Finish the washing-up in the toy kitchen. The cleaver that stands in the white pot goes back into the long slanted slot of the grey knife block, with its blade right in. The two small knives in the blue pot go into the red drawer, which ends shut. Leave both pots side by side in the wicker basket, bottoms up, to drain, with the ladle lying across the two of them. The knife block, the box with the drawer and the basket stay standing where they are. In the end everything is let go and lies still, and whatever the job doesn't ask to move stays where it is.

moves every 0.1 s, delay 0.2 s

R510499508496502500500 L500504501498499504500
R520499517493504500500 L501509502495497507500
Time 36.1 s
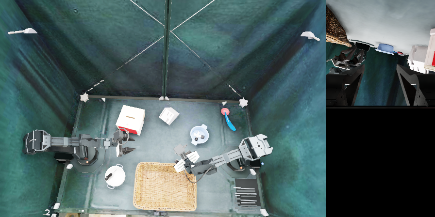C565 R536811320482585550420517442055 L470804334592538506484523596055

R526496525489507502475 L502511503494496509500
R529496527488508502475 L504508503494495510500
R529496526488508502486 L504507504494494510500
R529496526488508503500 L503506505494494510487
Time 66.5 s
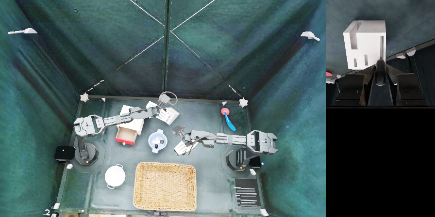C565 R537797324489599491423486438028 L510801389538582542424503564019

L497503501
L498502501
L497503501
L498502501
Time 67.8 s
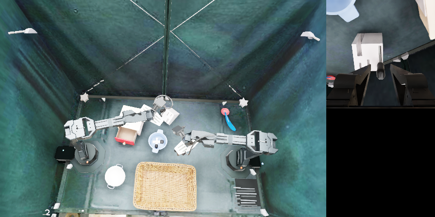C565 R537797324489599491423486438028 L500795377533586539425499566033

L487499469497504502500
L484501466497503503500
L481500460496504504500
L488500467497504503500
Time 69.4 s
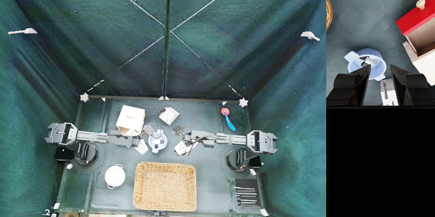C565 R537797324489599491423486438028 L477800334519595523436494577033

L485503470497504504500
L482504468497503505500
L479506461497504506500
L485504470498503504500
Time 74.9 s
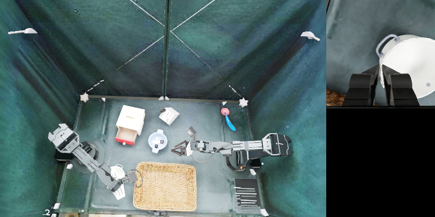C565 R522786326408539510463429440055 L446821279494600505456493589004

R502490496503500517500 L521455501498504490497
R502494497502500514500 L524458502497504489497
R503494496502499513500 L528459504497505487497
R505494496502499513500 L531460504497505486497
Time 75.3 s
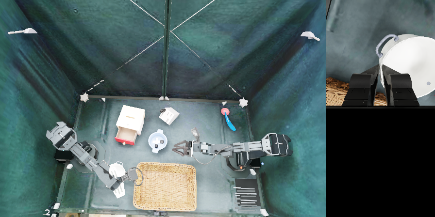C565 R522780326402516512480423439055 L450809281500600506458495591004

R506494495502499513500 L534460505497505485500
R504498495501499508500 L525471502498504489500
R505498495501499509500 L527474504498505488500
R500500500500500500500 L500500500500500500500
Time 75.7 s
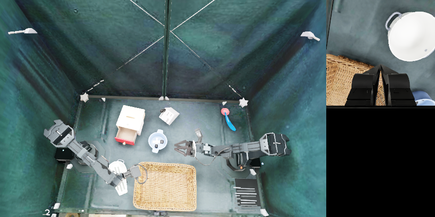C565 R523777326401501512492422438055 L458800283511599504463500593000

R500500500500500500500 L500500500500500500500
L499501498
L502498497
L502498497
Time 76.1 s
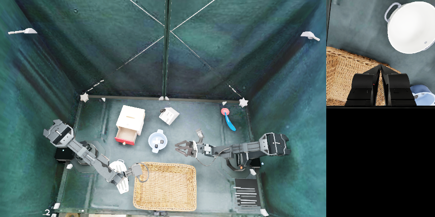C565 R524776325401497512495422438055 L460799284514599504464501593000

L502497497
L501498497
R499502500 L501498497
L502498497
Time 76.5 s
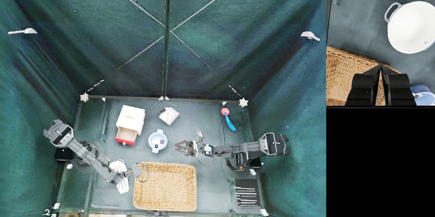C565 R524775325401497512495422438055 L460799284514599504464501593000

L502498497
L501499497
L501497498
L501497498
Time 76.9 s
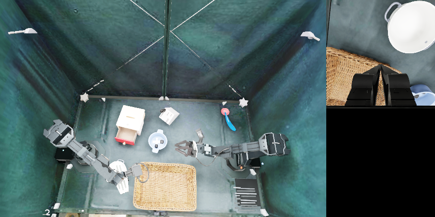C565 R524776325401497512495422438055 L460799284514599504465501594000

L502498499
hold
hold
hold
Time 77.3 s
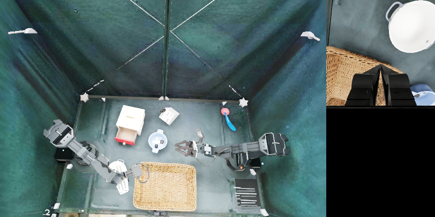C565 R524776325401497512495422438055 L461798284515599504465502594000

hold
L494506501500498503530
L488511502500496506530
L483516502500494509521
L481519503501493510500
L482517504501494509500
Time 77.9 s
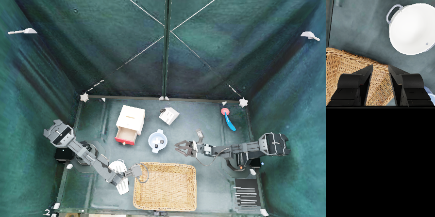C565 R524776325401497512495422438055 L459799283512599503463501593028

L484516503501495508500
L487512504501496506500
L489511503500496505500
L490510503500496505500
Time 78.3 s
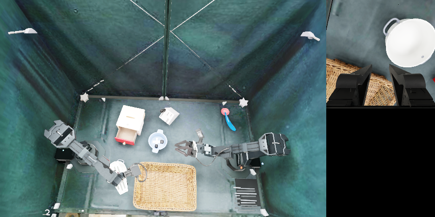C565 R524776325401497512495422438055 L454804284503600504458498591029

L489511503500496505500
L489511504501496505500
L489511504501496505500
L491509504501497505500
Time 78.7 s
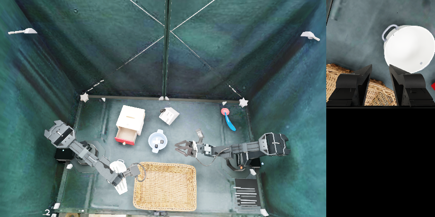C565 R524776325401497512495422438055 L452806283500600503456497590029

L493507503501498504500
L495505504501498503500
L496504504
L496504504
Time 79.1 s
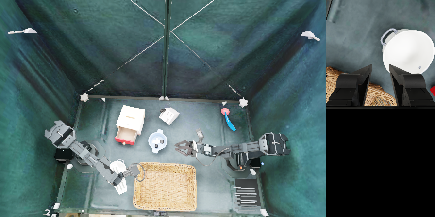C565 R524776325401497512495422438055 L451807283497600504454496589029

L496505504
L497504503
L498502503
hold
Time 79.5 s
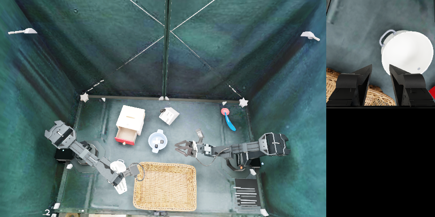C565 R524776325401497512495422438055 L450808284496600504454495588029

hold
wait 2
R503488499500500505500 L499508500
R506477498501500509500 L499516502
R511473497501500515500 L499521502
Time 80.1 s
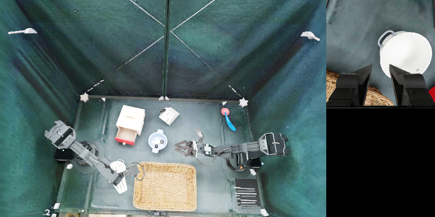C565 R524775325401496512496422438055 L449809285495600504453494588029

R513478495501499518500 L500522503500499500500
R514491494501499517500 L499520502
R514500495501499516500 L499517501
R511509495500498511500 L500514501
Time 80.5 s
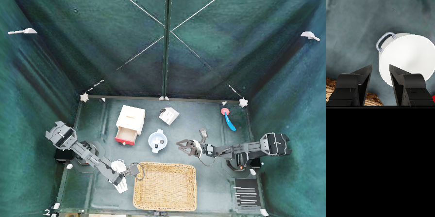C565 R527766325403478512510424436055 L449815285495600504453494588029

R509512495500498508500 L500514501
R506511496500499503500 L500509500
R504508498 L500504500
R503506498
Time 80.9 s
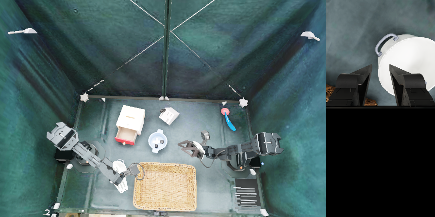C565 R530767323408463511522427435055 L448821286495600504452494588029

R503506498
R503506499 L501501500500500500471
R502506499 L501501500500500500471
R502504499 L500501500500500500484
